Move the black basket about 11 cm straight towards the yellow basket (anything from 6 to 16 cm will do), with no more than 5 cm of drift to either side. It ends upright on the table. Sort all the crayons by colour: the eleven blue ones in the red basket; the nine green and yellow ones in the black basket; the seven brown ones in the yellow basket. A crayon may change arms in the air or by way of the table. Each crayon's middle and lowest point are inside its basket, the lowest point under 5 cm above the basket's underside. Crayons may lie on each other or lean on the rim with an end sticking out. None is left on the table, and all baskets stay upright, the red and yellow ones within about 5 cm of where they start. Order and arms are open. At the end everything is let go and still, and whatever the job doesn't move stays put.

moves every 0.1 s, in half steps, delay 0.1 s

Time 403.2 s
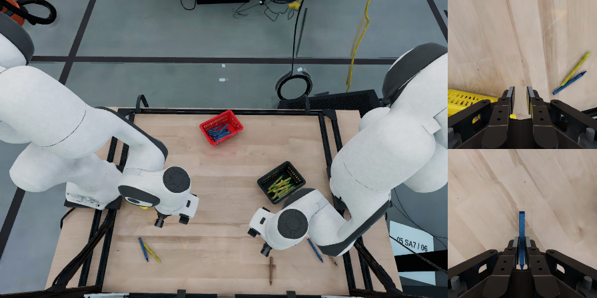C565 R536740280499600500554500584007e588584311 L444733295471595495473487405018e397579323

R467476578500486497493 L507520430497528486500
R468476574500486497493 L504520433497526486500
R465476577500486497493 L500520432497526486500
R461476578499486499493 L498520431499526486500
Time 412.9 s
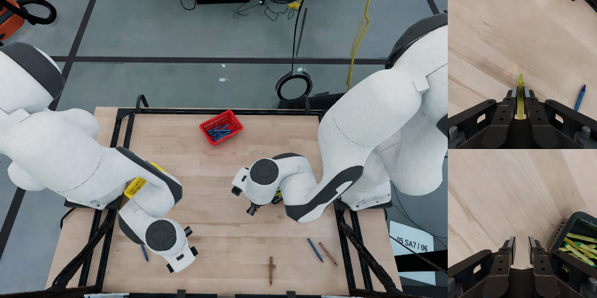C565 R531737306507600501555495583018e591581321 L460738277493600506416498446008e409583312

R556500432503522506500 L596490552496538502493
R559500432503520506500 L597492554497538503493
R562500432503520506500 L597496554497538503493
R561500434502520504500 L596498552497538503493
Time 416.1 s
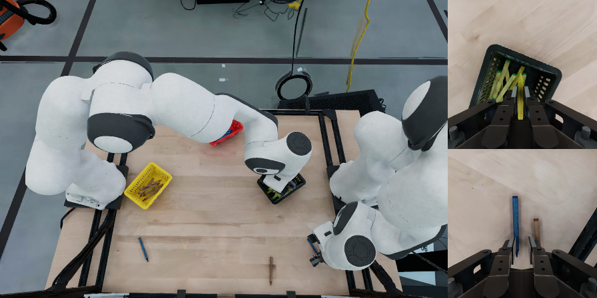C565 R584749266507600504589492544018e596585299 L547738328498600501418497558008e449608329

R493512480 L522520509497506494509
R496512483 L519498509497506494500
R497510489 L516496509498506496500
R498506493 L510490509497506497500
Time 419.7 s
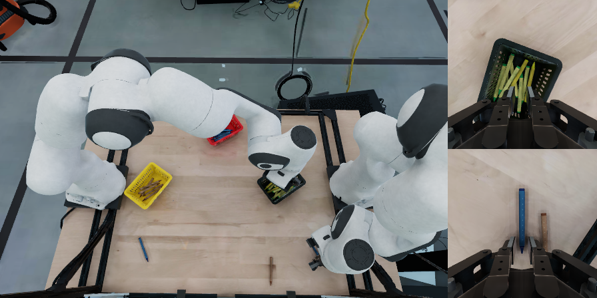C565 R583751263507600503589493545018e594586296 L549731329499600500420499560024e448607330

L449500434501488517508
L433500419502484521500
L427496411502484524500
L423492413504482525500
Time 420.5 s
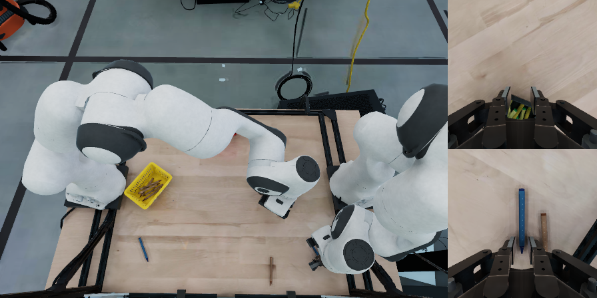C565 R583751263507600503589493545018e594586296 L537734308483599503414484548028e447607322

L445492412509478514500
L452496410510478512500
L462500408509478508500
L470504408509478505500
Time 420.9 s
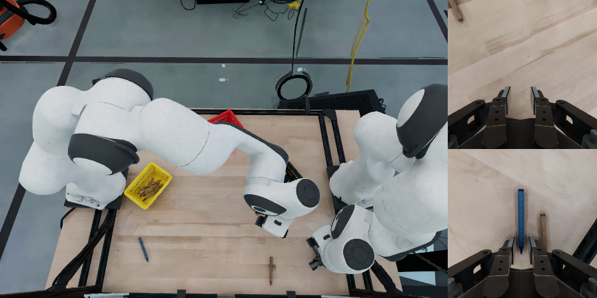C565 R584751263507600503589493545018e594586296 L531734295479598505410479539028e447607316

L483508409507478501500
L492512408507478498500
L503514408504478496500
L512516407502478491500
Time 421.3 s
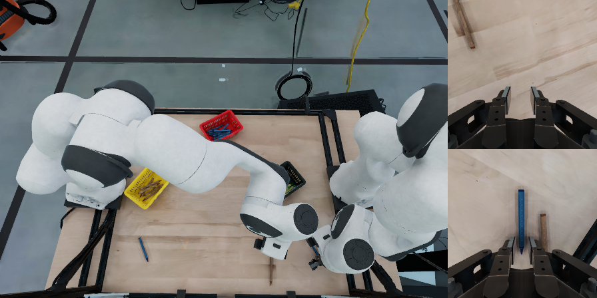C565 R583751263507600503589493545018e595586296 L529736281480598507407479530028e447609310

L521516408501478487500
L527518408498478485500
L530518408496478483500
L533518411495480482500
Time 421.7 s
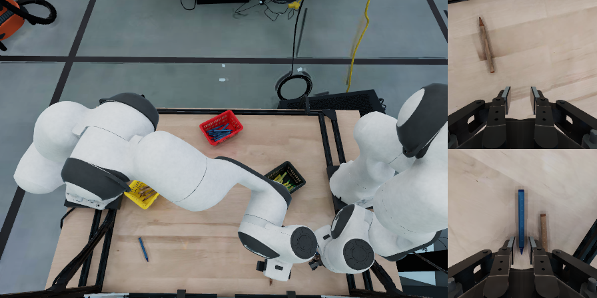C565 R583751263507600503589493545018e595586296 L533738267488599505403488521028e447612304

L534518412495480482500
L535518418494482483500
L527514438495484487500
L522524455497488492500
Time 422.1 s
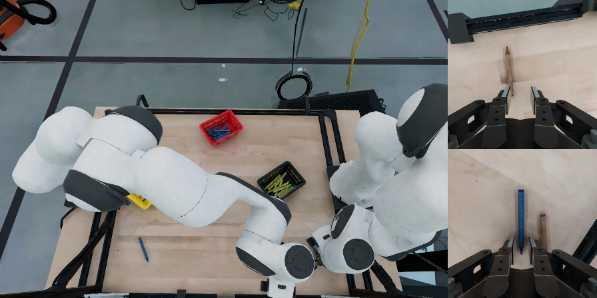C565 R583751263507600503589493545018e595586296 L537740255497600501401496514028e448616300

L518532468498490493500
L514534475497490494500
L509536481498492496500
L505532486499494499500
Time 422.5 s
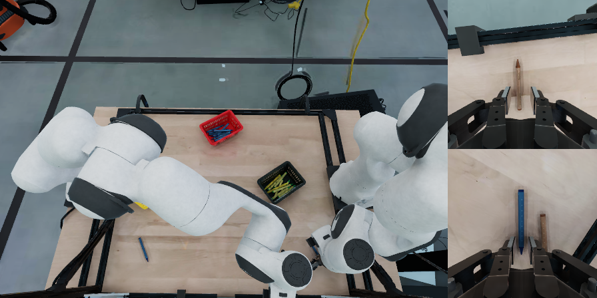C565 R583751263507600503589493545018e595586296 L539745253499600500401499512028e450619298

L504526490
L504518490
L502516491
L502516491
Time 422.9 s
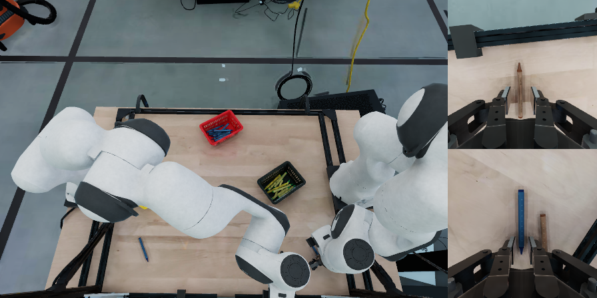C565 R583751263507600503589493545018e595586296 L539749252499600500401499511028e451622298

L502514491
L501512493
L500512492
L500508492
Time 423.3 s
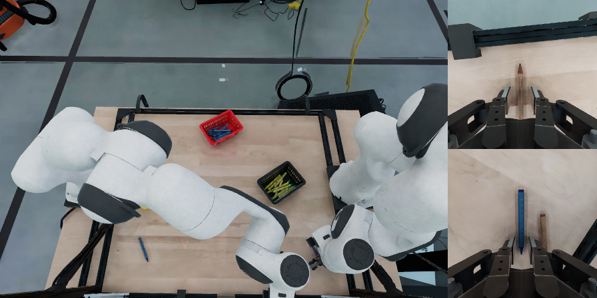C565 R583751263507600503589493545018e595586296 L539750252499600500401499511028e451623297

L500506492
L500502492
L500500492
L500500492
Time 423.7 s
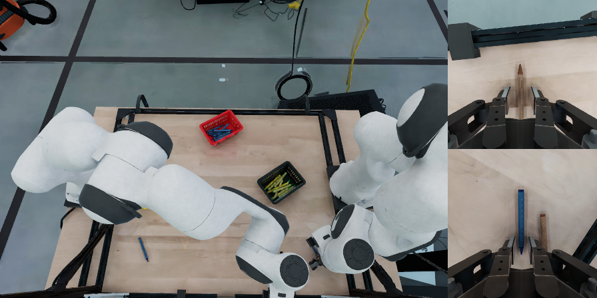C565 R583751263507600503589493545018e595586296 L540751252499600500401499511028e452623297

L498500493
L498500493
L498500496
hold
hold
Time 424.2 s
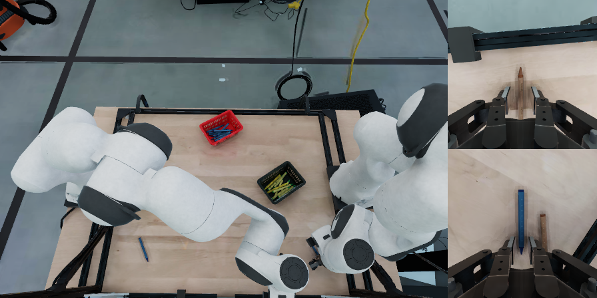C565 R583751263507600503589493545018e595586296 L539751251500600500400500510028e451623296

hold
hold
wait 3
L500500500500500500472
L500500500500500500472
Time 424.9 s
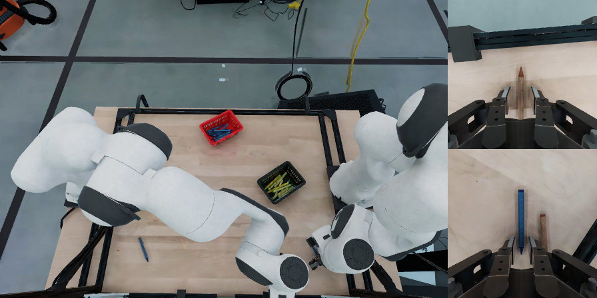C565 R583751263507600503589493545018e595586296 L539751251500600500400500510025e451623296

L500500500500500500475
L500500500500500500484
L499486501500500500492
L499472501500500500493
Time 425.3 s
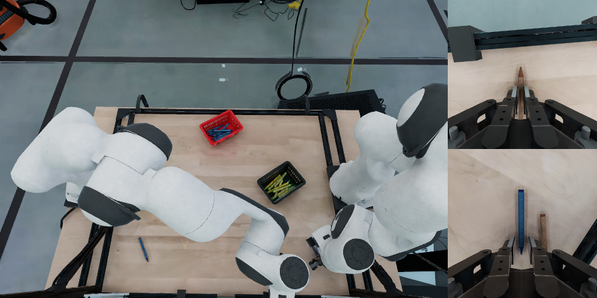C565 R583751263507600503589493545018e595586296 L540751251500600500400500510007e451623296

L472454518500502503493
L448436536497502506493
L420438554496504510493
L398444570496506513493
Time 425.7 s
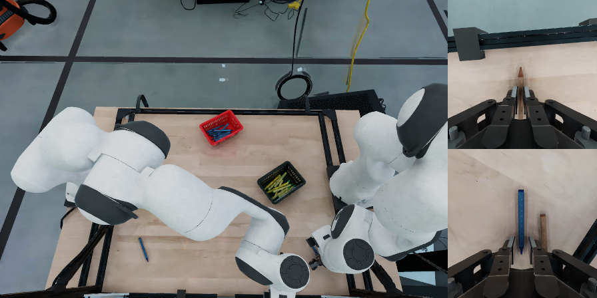C565 R583751263507600503589493545018e595586296 L538747253500600499400500509008e449619298

L390454573496508513493
L384462573493508513493
L383466569492510512493
L388468566492510509493
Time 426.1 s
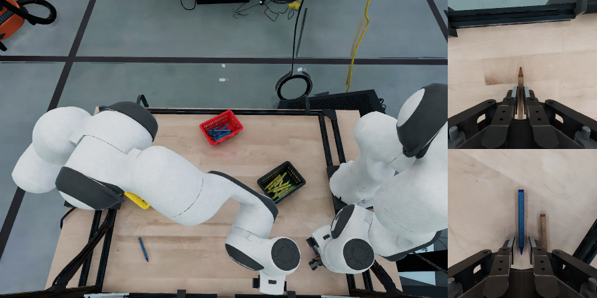C565 R583751263507600503589493545018e595586296 L527743262493600498401493510008e445610303

L390466564492510509493
L390464564492510509493
L392464561492510509493
L394464563490510507493
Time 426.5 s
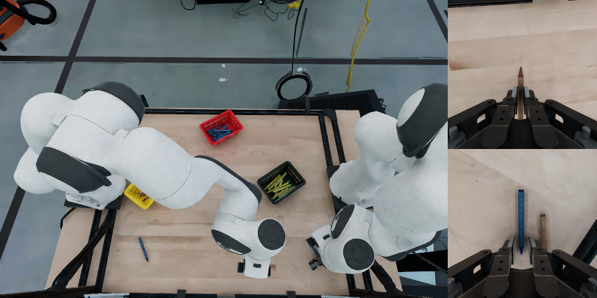C565 R583751263507600503589493545018e595586296 L514741270487599496402488512008e440602309

L392464564490510507493
L397466563490510507493
L395466564490510507493
L395466564492510506493
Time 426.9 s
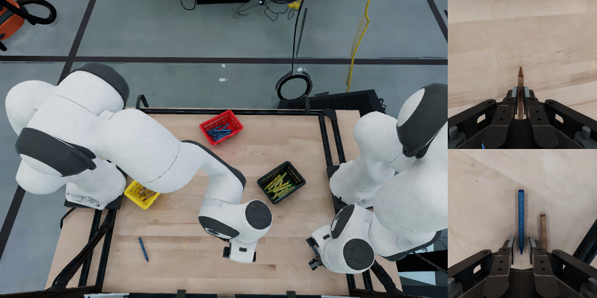C565 R583751263507600503589493545018e595586296 L502738279481598493403483515008e434596314

L397466563492510506493
L395466561492510506493
L395464561492510509493
L395464561492510509493
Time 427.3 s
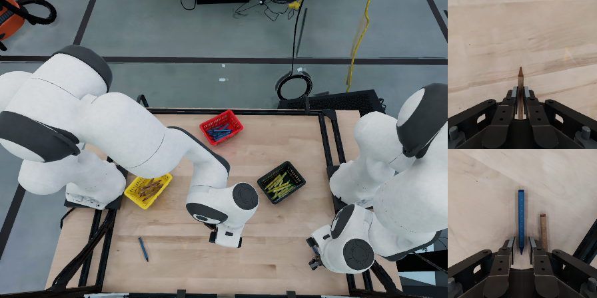C565 R583751263507600503589493545018e595586296 L491736287477597490404479517008e427590318

L394464563492510509493
L392464561492510509493
L394464560492510509493
L392462561491512510493
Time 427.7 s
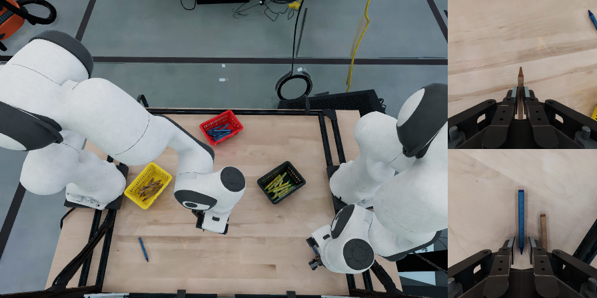C565 R583751263507600503589493545018e595586296 L479734295472595487405475520008e420586321

L392462561491512510493
L395464561492510509493
L395464564492510509493
L395466564492510509493
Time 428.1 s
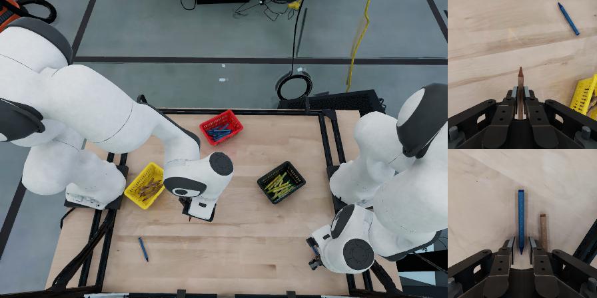C565 R583751263507600503589493545018e595586296 L467732303466593484407470524008e412583323

L397466563492510509493
L397470563490508507493
L397474563490508507493
L398478561490508507493
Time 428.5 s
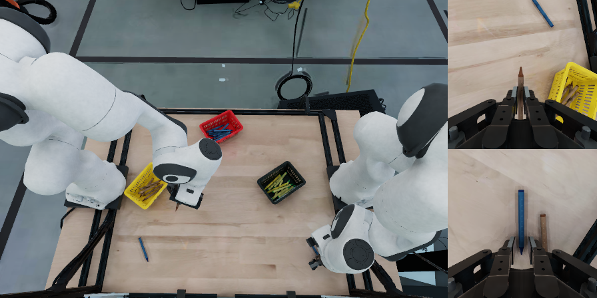C565 R583751263507600503589493545018e595586296 L455729311461590482410466526008e405580326

L395482561492508506493
L395482564493510507493
L397484563493510507493
L395490564495512506493
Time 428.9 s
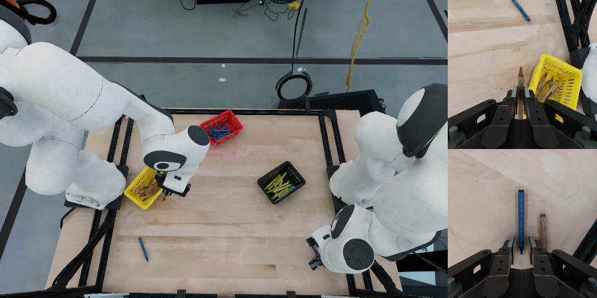C565 R583751263507600503589493545018e595586296 L442729320456587478412463529008e398579328

L395496564495512506493
L399500560495512506493
L414524541496510504493
L429548522496510504493
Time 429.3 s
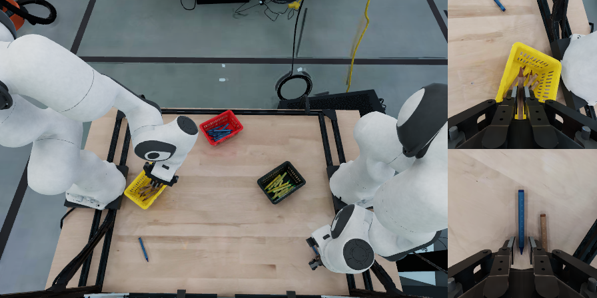C565 R583751263507600503589493545018e595586296 L432731326453585476413461531008e396578329

L447554511499510501493
L459560506499510501493
L467558500497508500493
L477542498497506500514
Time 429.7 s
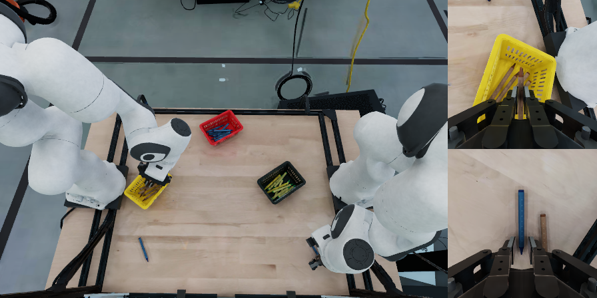C565 R583751263507600503589493545018e595586296 L426739328451584477414460532008e402580330

L483524498499506499511
L491500498499506499510
L501482499498506496500
L509460502498506496500
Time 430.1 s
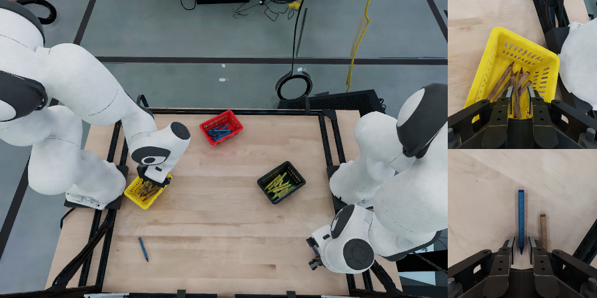C565 R583751263507600503589493545018e595586296 L425741328451584477415459532018e405580331

L513440504498506496500
L513424507497506497500
L512416511500506497500
L503432514
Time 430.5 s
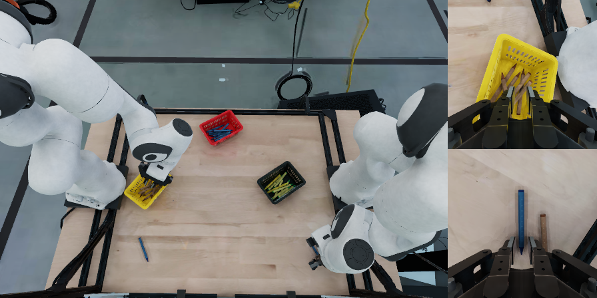C565 R583751263507600503589493545018e595586296 L428734327451584475415460534018e400579330

L495452514
L488472513
L482484514
L478488512
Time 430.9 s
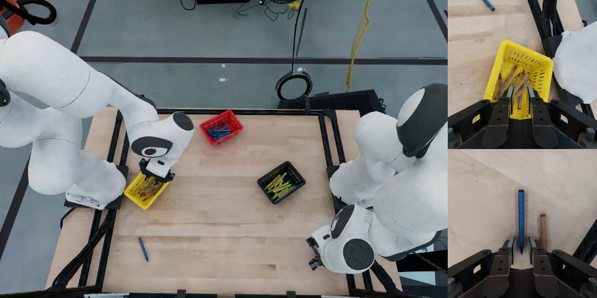C565 R583751263507600503589493545018e595586296 L430730328452585476414461534018e392578329

L481490509
L487492505
L493494502
hold
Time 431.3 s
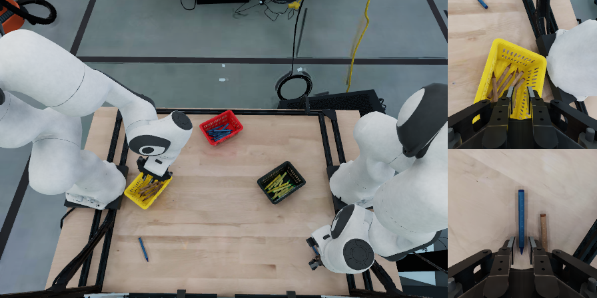C565 R583751263507600503589493545018e595586296 L428728329451584477415460535018e390578329

hold
hold
hold
hold
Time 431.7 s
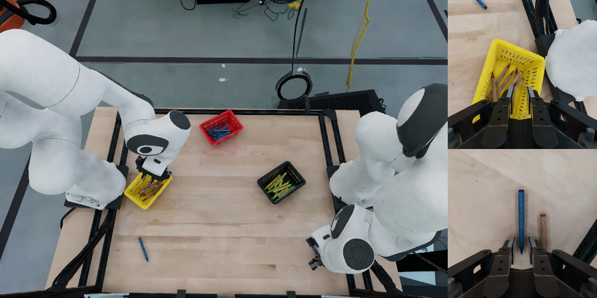C565 R583751263507600503589493545018e595586296 L427728329452585478415461535018e388578329

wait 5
R500500500500500500482
R500500500500500500482
R500500500500500500485
R500500500500500500493
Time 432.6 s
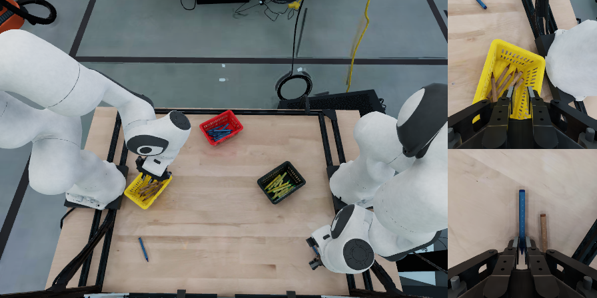C565 R583751263507600503589493545007e595586297 L427728329452585478415461535018e389578329

R499486501500500500493
R497472500500500500493
R475450518500506503493 L504502501
R452432537500510503493 L504502501
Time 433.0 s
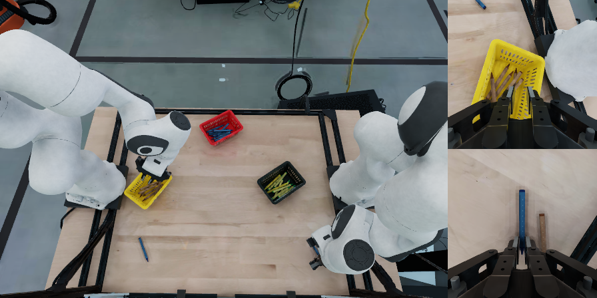C565 R583749263507600504589492545007e597584300 L427728329451584478415460535018e389578329

R433434558499516504493
R425442575500516506493
R429454581500516506493
R436462582502518504493
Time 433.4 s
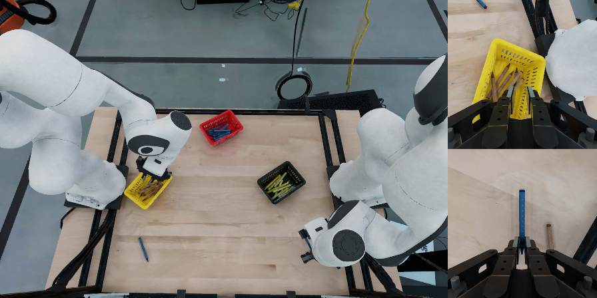C565 R573741269507600503593492537007e602580309 L428728329451584478415460535018e390578329

R436466579502520504493
R437470578502520504493
R434470578502520504493
R434470581502520504493
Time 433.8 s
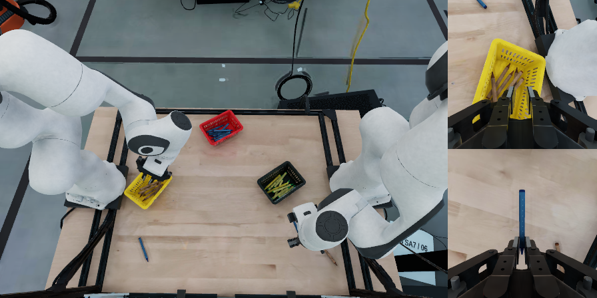C565 R563736279507600502596493527007e607578315 L428728329451584478415460535018e390578329

R436470579502520504493
R434474581503520506493
R431478581503520506493
R433484579504520504493
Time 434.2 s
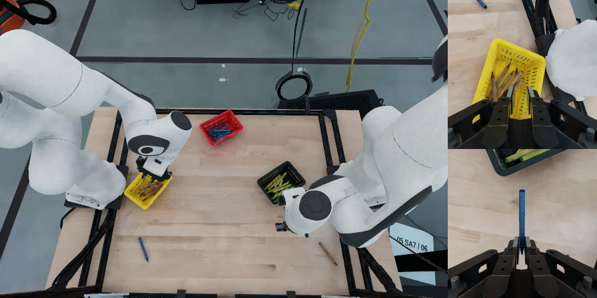C565 R553733289505600501599494516007e609577319 L428728329451584478415460535018e390578329

R430490580503520503493
R429494581503520503493
R430498580503520503493
R431504581504522501493
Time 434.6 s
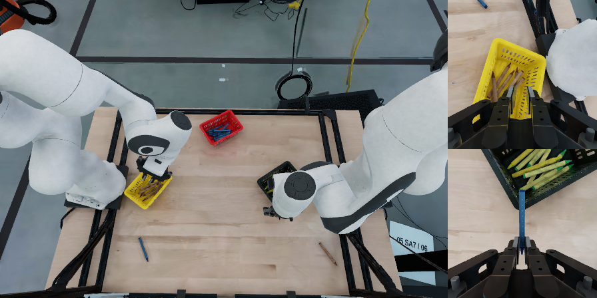C565 R544730300504600501600496505007e608577322 L428728329451585478415460535018e390578329

R431508581503522500493
R433512579503522500493
R433514582503522500493
R434516584504522498493
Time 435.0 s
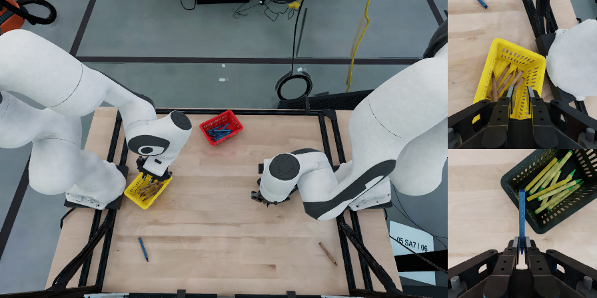C565 R534729310502600500600498493007e604578324 L428728329451585478415460535018e390578329

R437516583504522498493
R436516585504522498493
R436516588504522498493
R439516588504522498493
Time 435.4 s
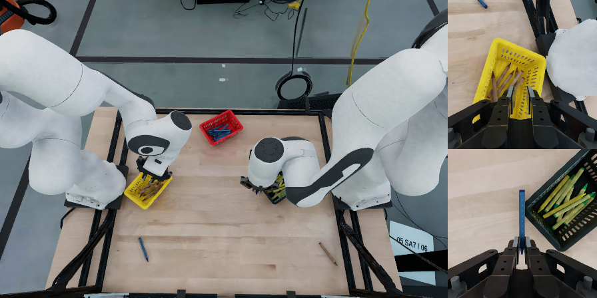C565 R525729322502600500598498481007e598579326 L428728329451585478415460535018e390578329

R440516589504522498493
R440518592501522499493
R442518590501522499493
R443518592501522499493
